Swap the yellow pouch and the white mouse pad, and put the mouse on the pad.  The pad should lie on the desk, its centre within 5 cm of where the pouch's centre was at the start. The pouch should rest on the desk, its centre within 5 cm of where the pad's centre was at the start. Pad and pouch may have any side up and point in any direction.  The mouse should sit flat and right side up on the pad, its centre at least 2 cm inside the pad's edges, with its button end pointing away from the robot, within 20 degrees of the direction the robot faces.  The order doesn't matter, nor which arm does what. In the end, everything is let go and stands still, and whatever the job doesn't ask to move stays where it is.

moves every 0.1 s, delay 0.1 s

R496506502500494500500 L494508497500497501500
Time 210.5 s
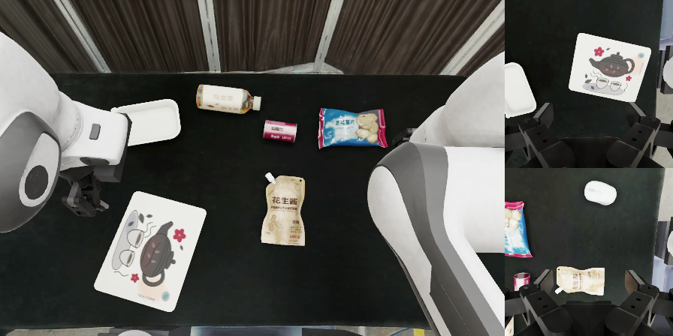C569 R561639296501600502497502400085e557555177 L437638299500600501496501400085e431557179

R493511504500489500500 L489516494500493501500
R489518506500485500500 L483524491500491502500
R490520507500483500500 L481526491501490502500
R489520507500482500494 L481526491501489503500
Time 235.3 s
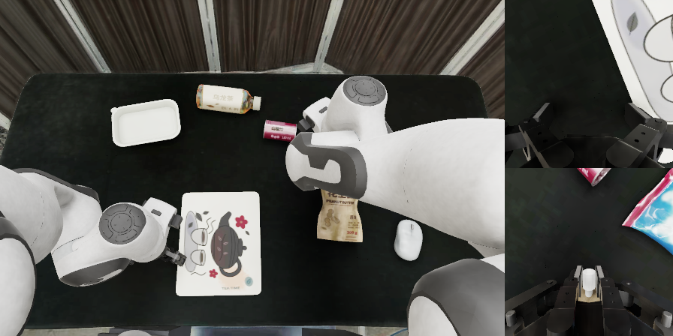C569 R545698331500600500581500558016e552556247 L441718279493600500592506462085e434554249

L511499500500498500500
L510500500
L508500499500498500500
L508499498
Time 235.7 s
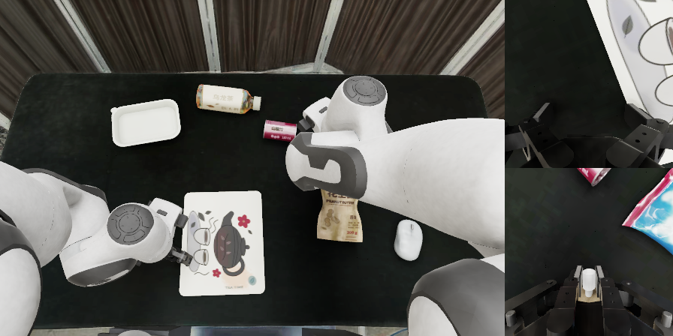C569 R545698331500600500581500558016e552556247 L444718279494600500593506464085e436554249

L510499499501498501500
L510499499
L510500499500498500500
L509500499
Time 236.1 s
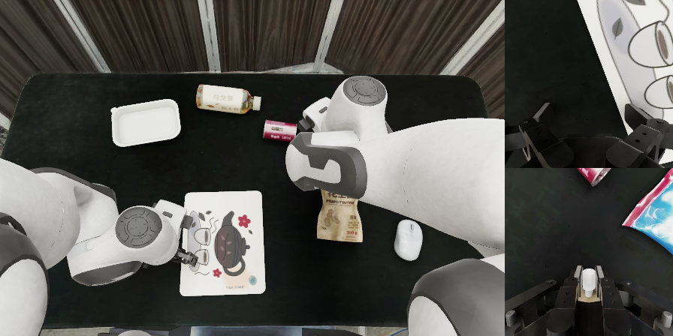C569 R545698331500600500581500558016e552556247 L448718278493600500594507467085e437554248

L509500499500498500500
L510500499500498500500
L511500498500498500500
L511500498500498501500
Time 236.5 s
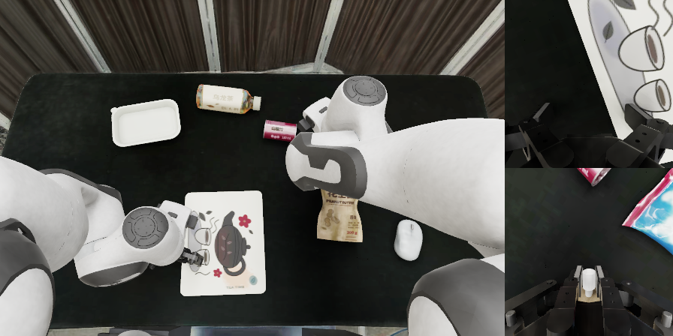C569 R545698331500600500581500558016e552556247 L451718278494600500595506469085e438554248

L510499498500497501500
L511499499
L510499499500498500500
L510500499500498500500
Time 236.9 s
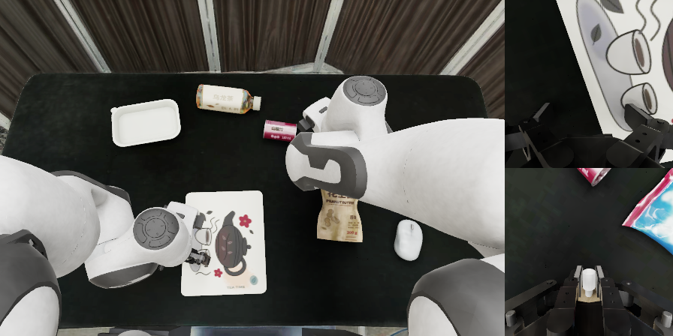C569 R545698331500600500581500558016e552556247 L455718277493600499596507473085e440554248

L511500498500497500500
L512500498
L511500498500498500500e500500500
L510500499500497500500e499500501
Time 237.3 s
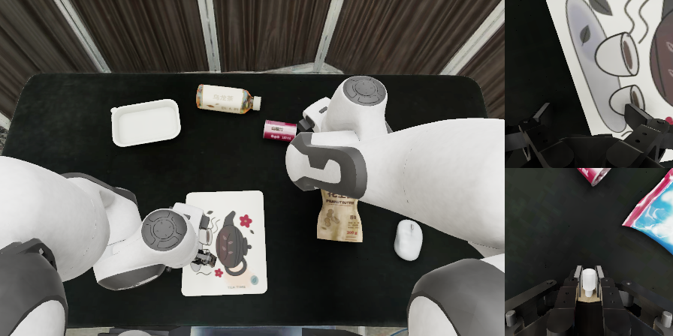C569 R545698331500600500581500558016e552556247 L459718276493600499597506476085e441554247

L509500500
L510500500500498501500
L512500499500497501500
L512500499
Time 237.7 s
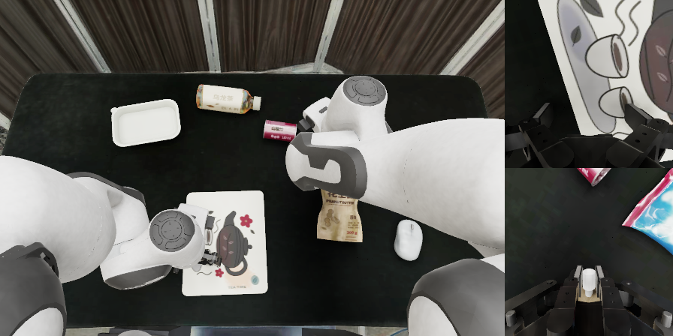C569 R545698331500600500581500558016e552556247 L462718276493600499598506479085e441554247

L511500499500498500500
L510500500500497500500
L511500500500497500500
L511500499500497500500
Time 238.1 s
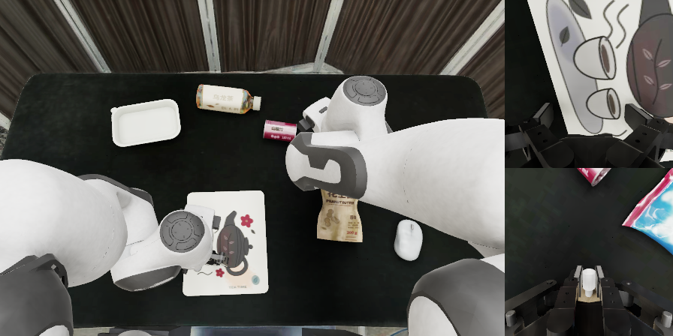C569 R545698331500600500581500558016e552556247 L466718275493600499598506483085e443554247

L511500499
L511500499500498501500
L511501500500497501500
L512501500500497500500
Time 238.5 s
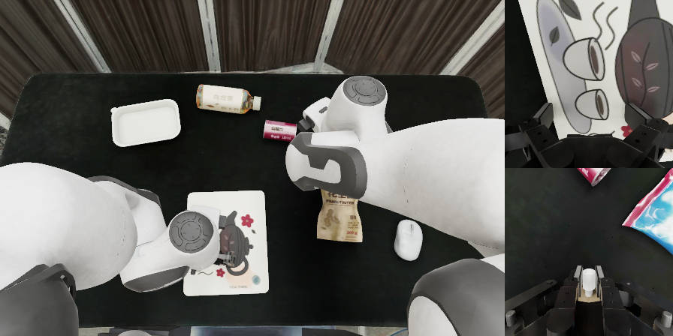C569 R545698331500600500581500558016e552556247 L470718275493600498599507487085e445554247

L511501500
L509500499500498500500
L508500499
L508500499500498500500
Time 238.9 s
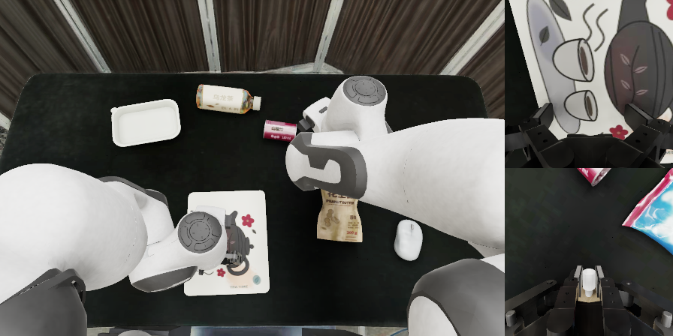C569 R545698331500600500581500558016e552556247 L473718275493600498599506490085e446555247

L509500500500498500500
L508500500500498500500
L505500500
L503500500
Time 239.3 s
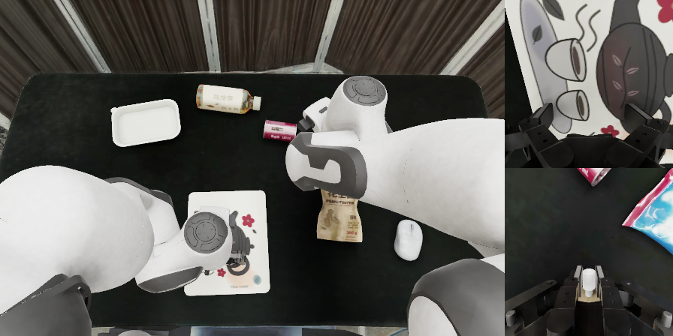C569 R545698331500600500581500558016e552556247 L475718275494600498600506492085e447555247

hold
hold
L501490500
L501481500
L488477501500503501500
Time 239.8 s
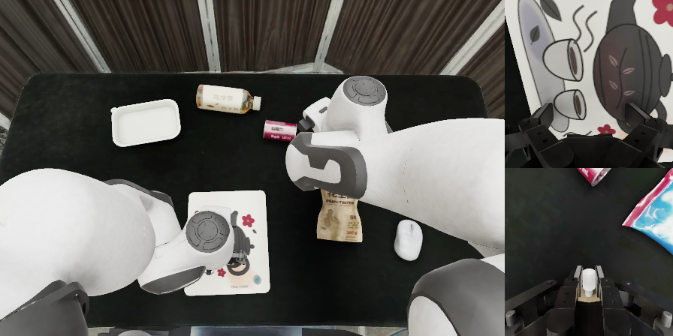C569 R545698331500600500581500558016e552556247 L476716275494600498600506493085e446554244

L476482501500506502500
L469492503499507502500
L468497504498508502500
L467499505497509502500
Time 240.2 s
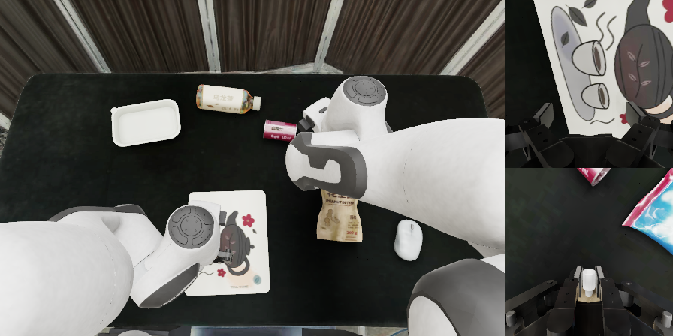C569 R545698331500600500581500558016e552556247 L467710276491600498598508484085e442550232

L466499505498509502500
L466498505498508502500
L466498504498508502500
L469498504498508500500
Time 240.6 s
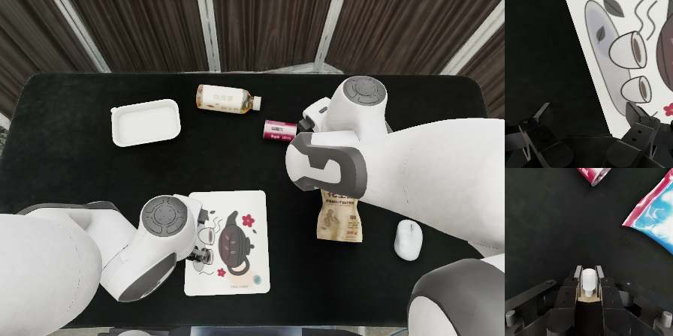C569 R545698331500600500581500558016e552556247 L454710278488599495595510471085e438549232

L474499503500507500500
L480499501500505499500
L488505500504504498500
L495510500506503497500
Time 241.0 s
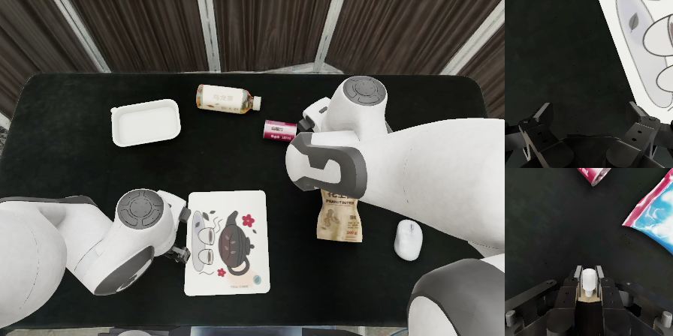C569 R545698331500600500581500558016e552556247 L444710279487599495592511463085e434549233

L497512499507501497500
L496508499504500499500
L498504504
L501505502
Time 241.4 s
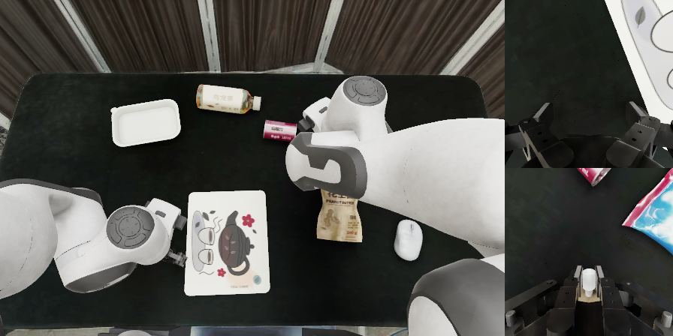C569 R545698331500600500581500558016e552556247 L442714279489599502592511462085e433551241

L501507500
L500507500
L500506501
L501505500
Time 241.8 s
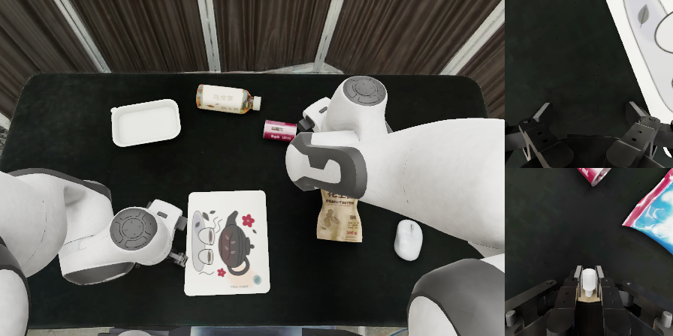C569 R545698331500600500581500558016e552556247 L442716279489599502592511462085e435553246

L500503501
hold
L499499502
L499499502
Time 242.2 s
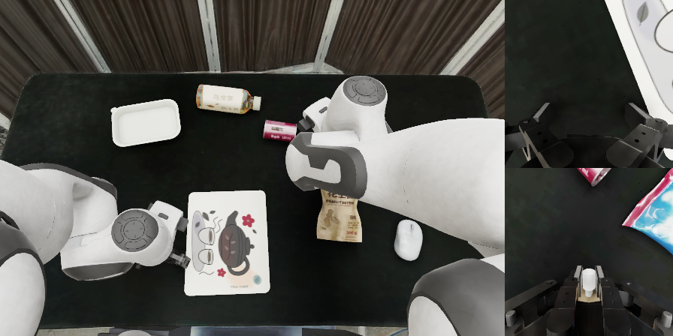C569 R545698331500600500581500558016e552556247 L443717279489599502592511462085e436554248

L499499502
hold
hold
hold
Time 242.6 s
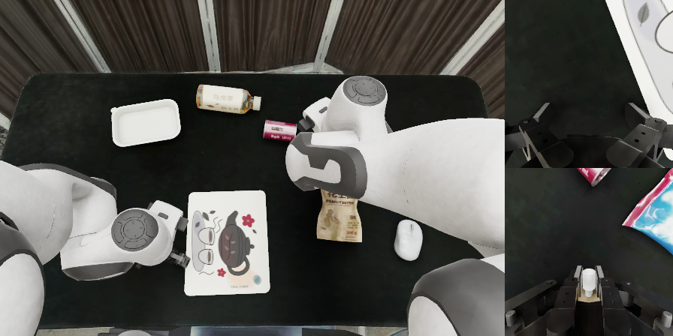C569 R545698331500600500581500558016e552556247 L443717279489599502592511462085e436554248

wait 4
L503500500499500497500
L506500500498500495500
L508500498498500496500
L500500500500500500500
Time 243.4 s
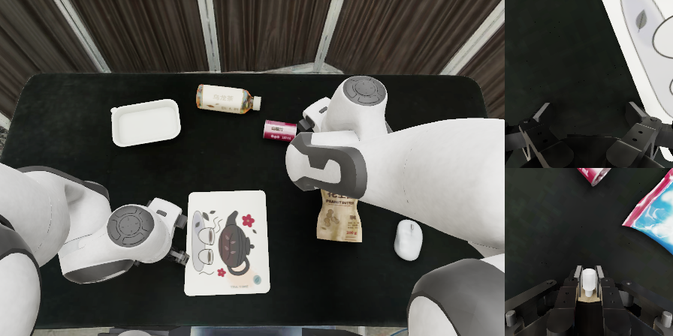C569 R545698331500600500581500558016e552556247 L443717280492600502592508462085e436554248

L500500500
L497499501
hold
L501500497
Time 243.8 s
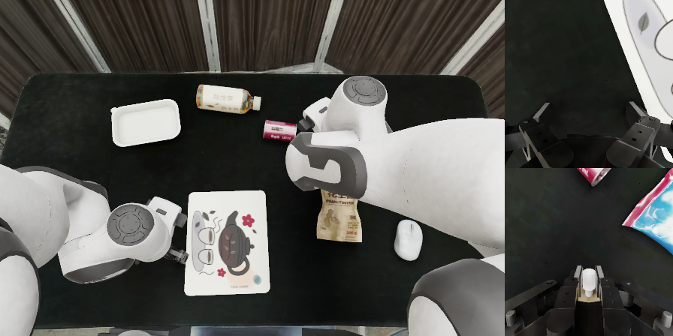C569 R545698331500600500581500558016e552556247 L443717281491600502592509462085e436554248

L501500497
L501500498
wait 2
L503501499499500498500
L505502499499500497500
L507502498
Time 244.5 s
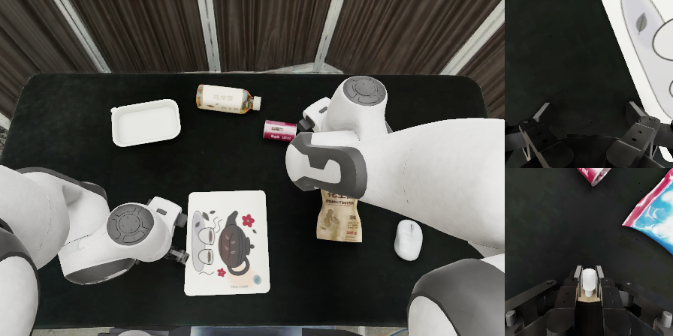C569 R545698331500600500581500558016e552556247 L444717280493600501592507462085e436554248

L508502498
L509501497
L509501496500498500500
L509501495
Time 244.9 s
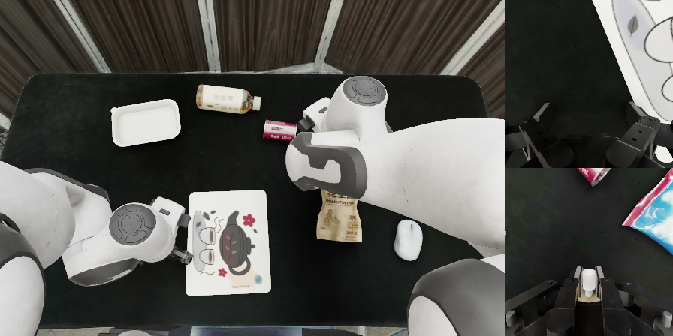C569 R545698331500600500581500558016e552556247 L446717280494600501593506463085e437554248

L509500495499498500500
L509500495
L509500494500498499500
L509500494500498499500
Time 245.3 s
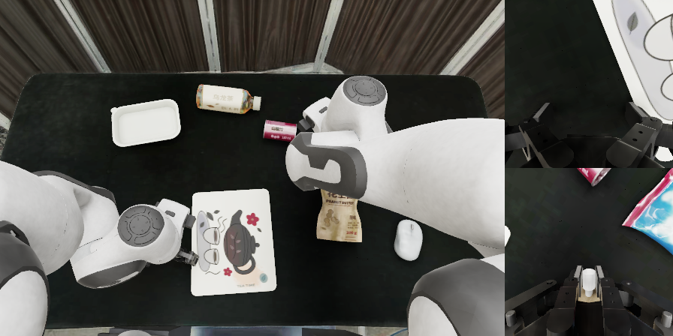C569 R545698331500600500581500558016e552556247 L449717279494600500594506465085e438554247

L510501495500498500500
L510501496500498500500
L510500496500498500500
L510500496500497500500
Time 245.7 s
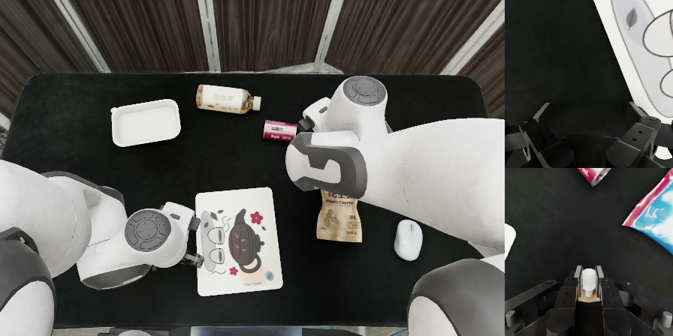C569 R545698331500600500581500558016e552556247 L453717277494600500595506468085e439554247

L510500496
L511500496500498500500
L511501496500497500500
L510501496
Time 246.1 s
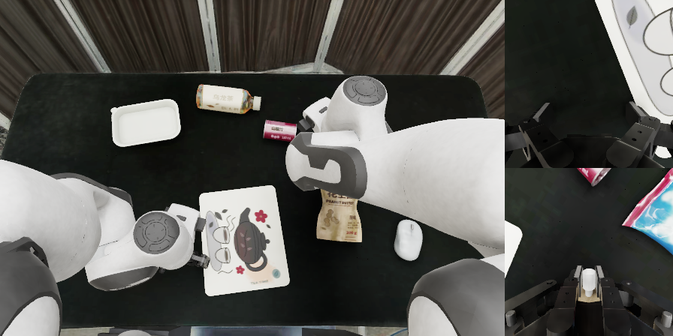C569 R545698331500600500581500558016e552556247 L456717276494600500596506472085e440554246

L510500496500498500500e499500501
L511500497499497500500e499500501
L510500498500497500500
L510500498500498499500
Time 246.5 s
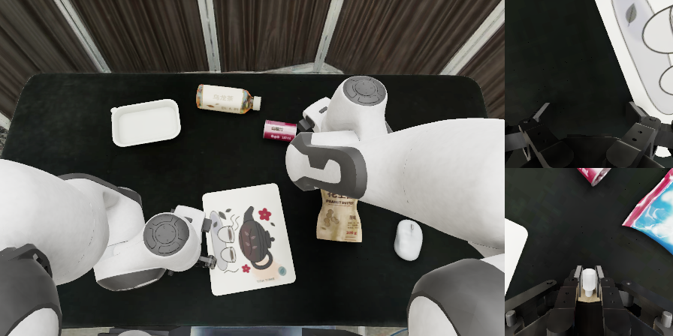C569 R545698331500600500581500558016e552556247 L460717275494600500597506476085e441554246

L512500497500498499500
L511501498499497500500
L510501497
L510501498500498500500
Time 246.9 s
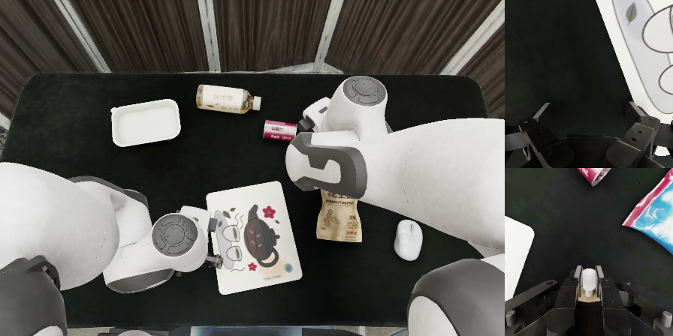C569 R545698331500600500581500558015e552556247 L464717275494600499598506479085e442554246

L510500498500497499500
L510501498
L511501498500498500500
L510501499500497500500
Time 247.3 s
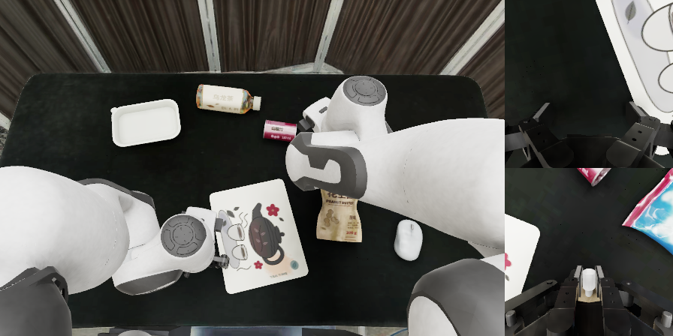C569 R545698331500600500581500558015e552556247 L467717274494600499598505483085e444554245

L511501499
L510501498499498500500
L510501499500497500500
L510500499
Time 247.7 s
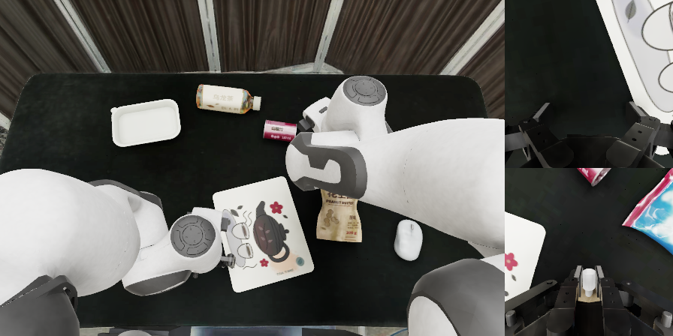C569 R545698331500600500581500558015e552556247 L471717274494600499599506487085e445554245

L511501499500498500500
L511501499499497500500
L511501500499497500500
L510501500500498500500
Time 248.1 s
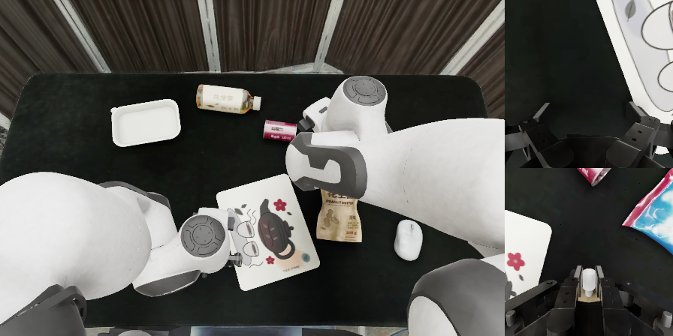C569 R545698331500600500581500558015e552556247 L475717274494600499599506491085e447554245

L509501500500498500500
L511501499500497500500
L512501500500497500500
L512501500500497500500e500502505
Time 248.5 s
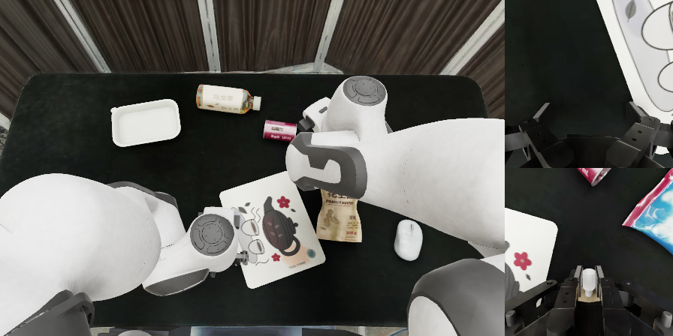C569 R545698331500600500581500558015e552556247 L479717274494600499600506494085e448554245

L512501500499497500500e500502506
L510501501499497500500
L510501501
L512501499500498500500
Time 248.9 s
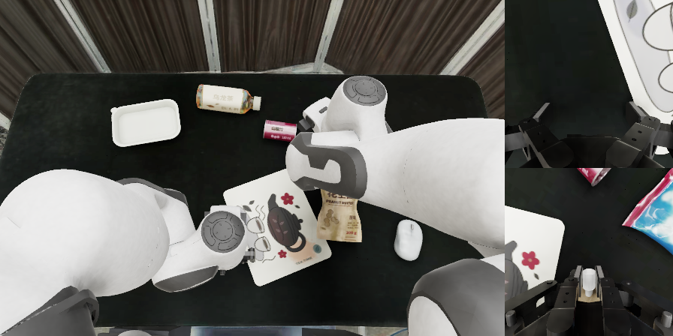C569 R545698331500600500581500558015e552556247 L483717275494600498600506499085e448555247

L512501501500497500500
L512501501500497500500
L512501501500497500500
L512501500500497500500
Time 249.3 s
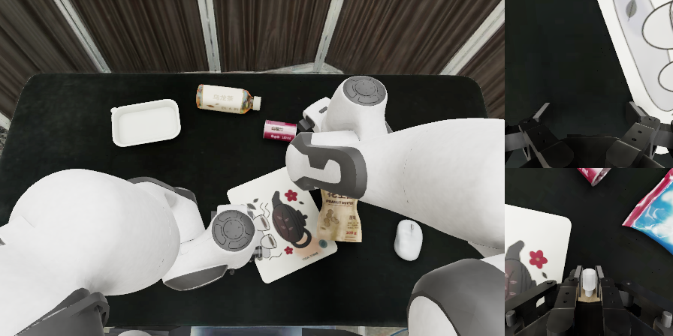C569 R545698331500600500581500558015e552556247 L487717276494600498600506503085e450556247

L512501500499497500500
L507501500
L506501501500499500500
L506500501500498499500
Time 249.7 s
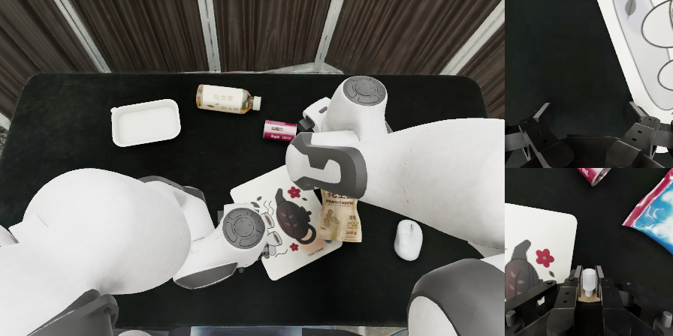C569 R545698331500600500581500558015e552556247 L491717276494600498600506506085e451556248

L507501501
L508501501500498500500
L508501501
L508501501500498500500
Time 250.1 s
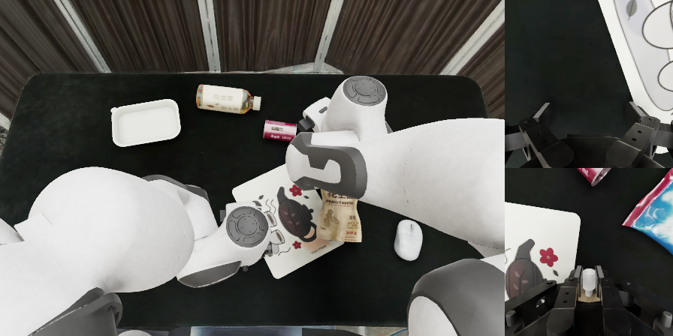C569 R545698331500600500581500558015e552556247 L493717277495600498599506509085e452556248

L504501500
L501502499
hold
hold
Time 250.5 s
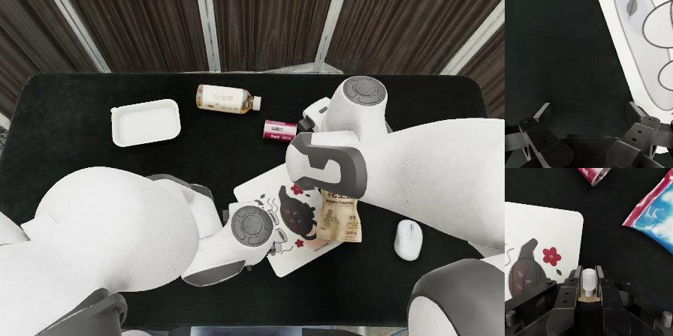C569 R545698331500600500581500558015e552556247 L494717277494600498599506510085e452556248

hold
L496491502
L492481504500500498500
L485470507
L481468506501501498500
L489480502
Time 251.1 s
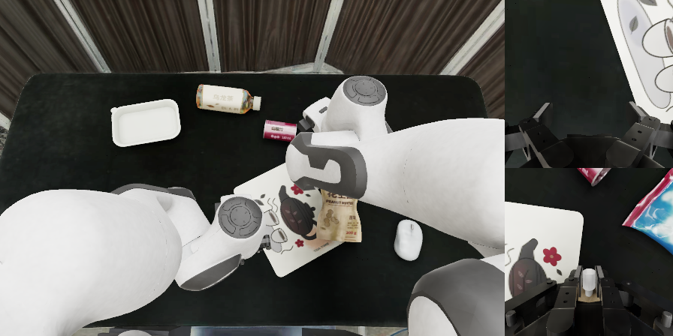C569 R545698331500600500581500558015e552556247 L491709280497600498599503511085e448552239

R490500496500504500490 L487483503501500498500
R481501493500508500490 L482482505
R469501488500511500490 L472477508
R467500487500513500490 L469478507500500499500
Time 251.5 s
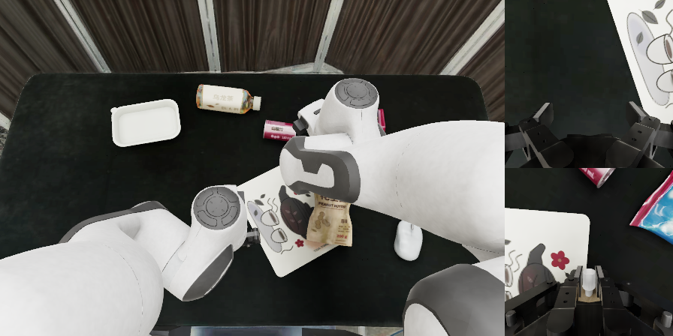C569 R539699329500600500586500551015e551556246 L484701282499600500599501511085e445549225

R468500487500514500490 L470486505
R469500488501513500490 L468490506
R468501488501513500490 L467492506
R468501487500513500490 L466492507
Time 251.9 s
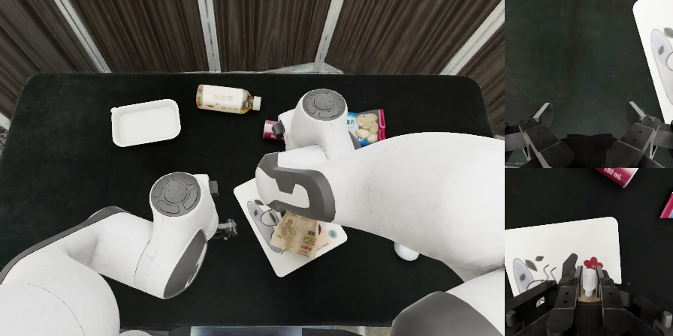C569 R526699323500600500594500533015e547555244 L471695285500600499599500511085e440548213

R468500487500513499490 L465493507
R468500488500514499490 L465493506
R468501488500514500490 L466492506
R468501488500513500490 L465492506
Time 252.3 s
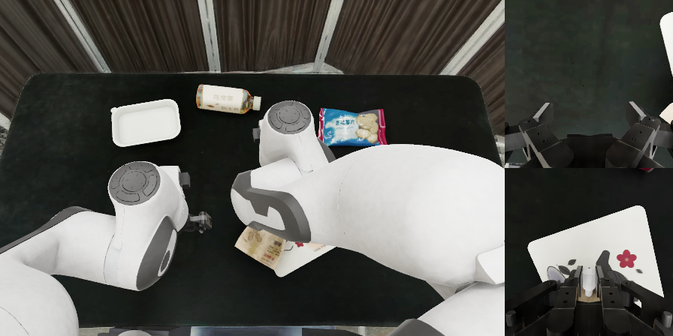C569 R512699318500600500599500514015e544555243 L457692288500600499599500511085e437548208

R468502488500513500490 L465492506
R467502488500513500490 L466493506e503501493
R467502488500514500490 L466493506e504501494
R468501489500514500490 L466493506
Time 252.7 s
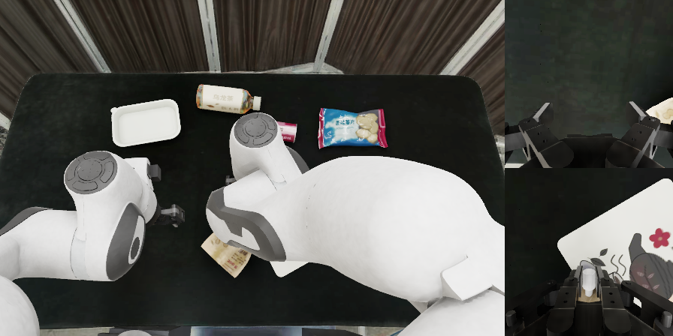C569 R499700312500600500600500494015e540556242 L443689291500600500599500511085e437549205

R467501489500513500490 L467493507
R467502489500513500490 L466493507
R467502489500513499490 L466493507
R468502489500513499490 L466493506
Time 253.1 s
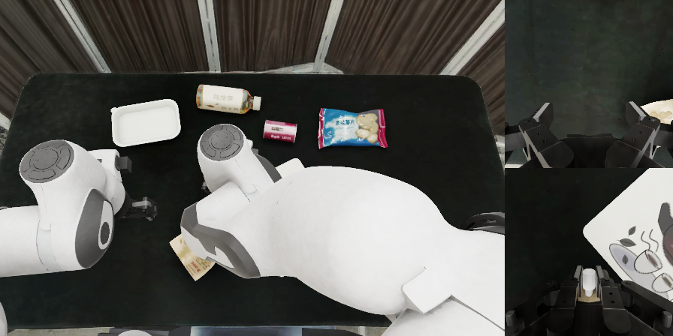C569 R485700307500600500597500474015e535557241 L429686294500600500599500511085e437549204

R467501488500514500490 L466493506
R467501489500514500490 L466493507
R468502488499513500490 L466493507
R466502489499513500490 L467494507
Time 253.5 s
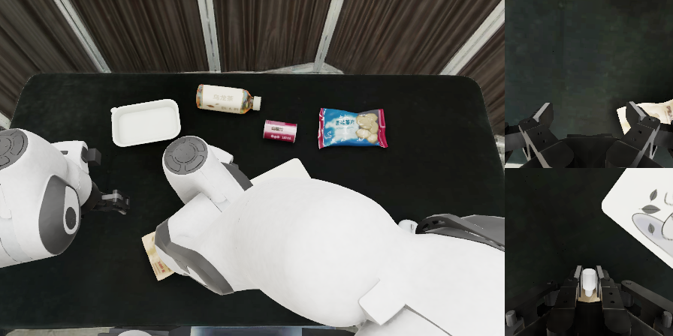C569 R472701302500600500590500456015e530558241 L415683297500600500599500511085e436548206

R467504489500514500490 L467494506
R469506489500513500490 L468494506
R481505493500507500490 L480496504
R491510498500504500490 L483497503
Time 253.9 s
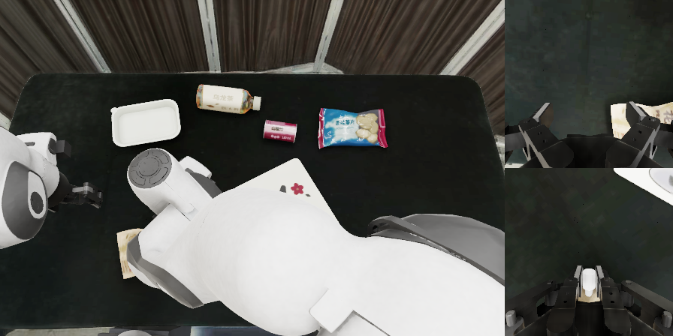C569 R459703297500600500580500440015e524561241 L402680299500600500599500511085e434548210

R495513501500504500490 L484497503
R492517498500503500490 L480496504
R491512498 L486497503
R496508500 L491498502
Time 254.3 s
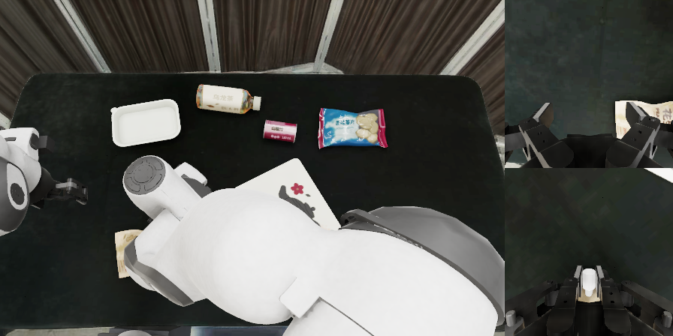C569 R457708296500600500578499437015e520564243 L395679301500600500599500511085e432548212

R499507502 L491499501
R500510501 L490498500
R499510501 L493499501
R499507501 L495499501
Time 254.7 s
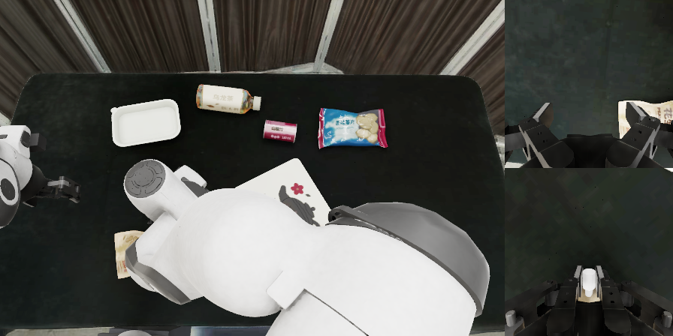C569 R456711296500600500578500437015e518566245 L392678302500600500599500511085e431548214

R499507500 L496500500
R499508500 L497500499
R499508500
R499505500
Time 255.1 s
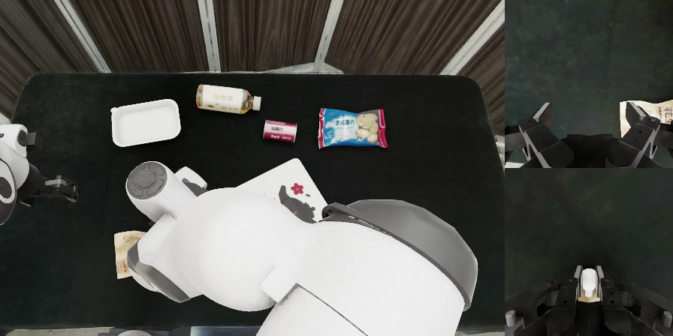C569 R456713296500600500578500437015e517567245 L391678302500600500599500511085e431548214

R500502500
hold
hold
R500501500500501500540
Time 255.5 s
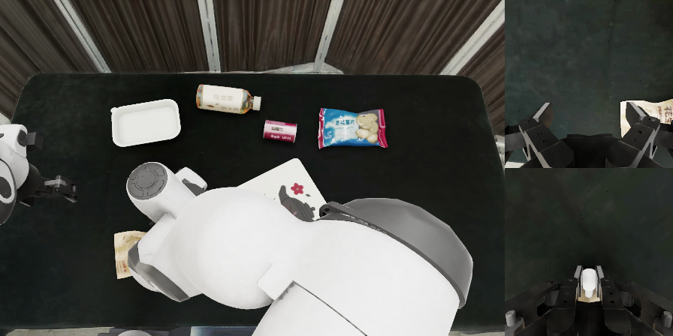C569 R456714296500600500578500437015e517568246 L391678302500600499599500511085e431548214

R500501500500501500540
R500500500500501500540
R500499500500500500540
R500489500500500500540
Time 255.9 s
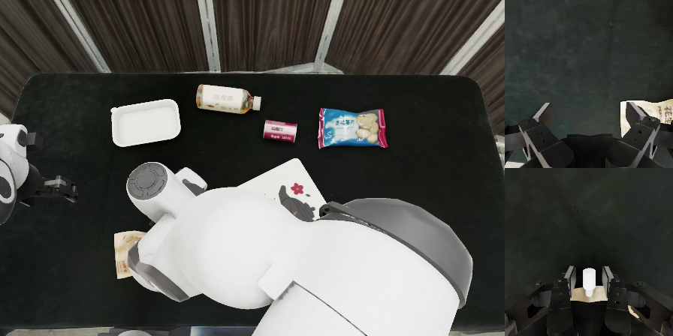C569 R456714296500600500577500436038e517567245 L391678302500600499599500511085e431548214

R501478500500500500540
R510470499500499500535
R520472497500498500526
R530485497500498500518
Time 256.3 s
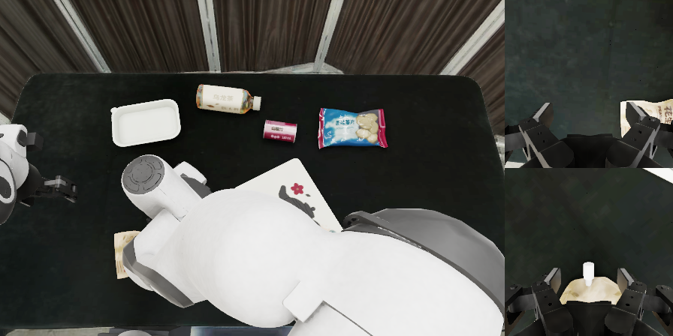C569 R458705297500600500578500437072e522563242 L391678302500600499599500511085e431548214

R534495496500498500509
R535501497500497500500
R535501497500497500500
R534499497500497500500
